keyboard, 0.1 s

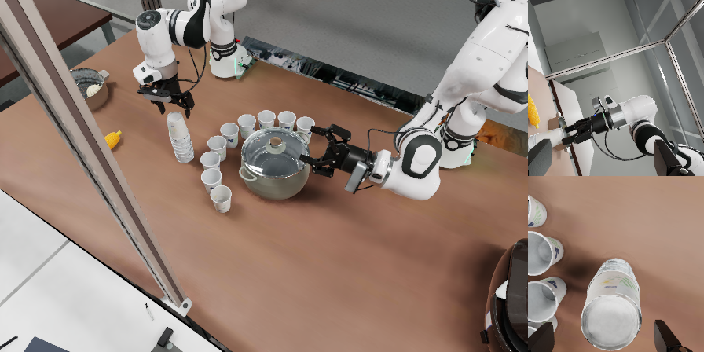R -314 869 936, 1 100 1, -97 1 23, 89. L 106 712 656, -94 -18 30, 25 -94 23, 89. Camera 1090, 0 80 61, 100 1 0

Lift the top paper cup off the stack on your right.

R> f1
